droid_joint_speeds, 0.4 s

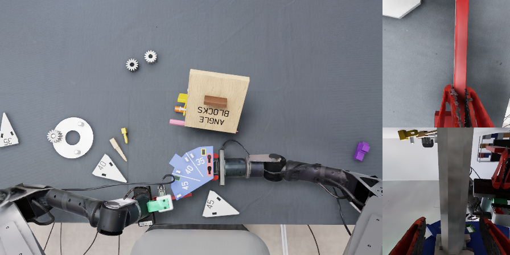R joints -11 137 -69 -84 21 -149, 263 -8 102, 2 100 2, -100 2 0, 48. L joints 6 135 -25 55 87 -23, 160 125 56, 5 -34 -94, -99 -16 1, 10. Camera 279 0 995, 11 1 -99, -2 -100 -1

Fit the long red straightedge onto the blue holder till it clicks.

[0.00, -0.08, -0.01, -0.02, 0.08, 0.02, 0.51, 0.00, 0.00, 0.00, 0.00, 0.00, 0.00, 1.00]
